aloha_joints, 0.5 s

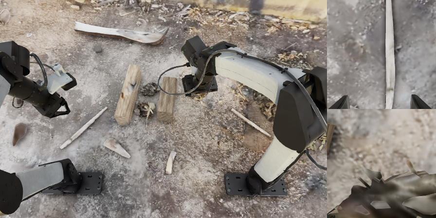R joints 32 103 78 -54 5 20, 323 -122 89, 21 3 -98, 20 -98 1, 68. L joints 14 70 65 -77 11 53, 213 329 163, 17 -15 -97, -64 -77 1, 47. Camera -80 -6 711, 46 1 -89, 1 -100 -1
[0.238, 1.222, 1.126, -1.338, 0.190, 0.919, 0.48, 0.566, 1.796, 1.367, -0.949, 0.080, 0.352, 0.69]

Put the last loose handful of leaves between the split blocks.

[0.238, 1.222, 1.126, -1.338, 0.190, 0.919, 0.47, 0.767, 2.208, 2.155, -1.313, -0.088, -0.486, 0.64]
